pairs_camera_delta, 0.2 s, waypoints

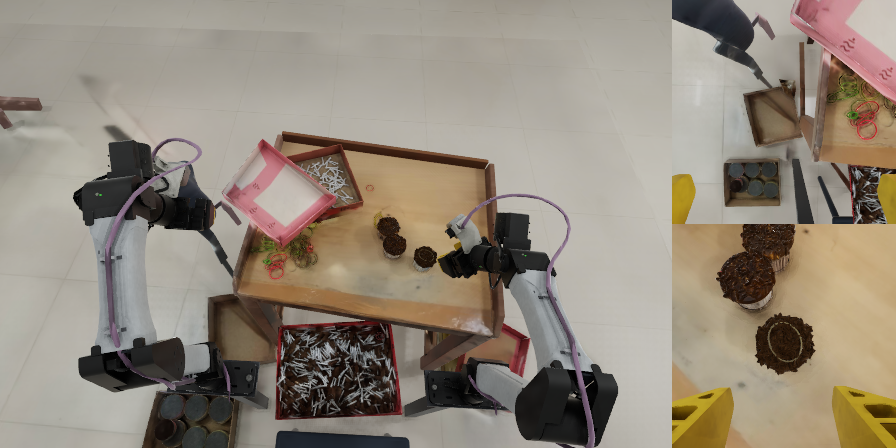R 282 72 899, -40 -3 91, 79 -51 33, 51. L -326 -20 773, 1 7 100, 100 5 -2, 94. Camera 957, 2 -51 -86

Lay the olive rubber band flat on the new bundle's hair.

done
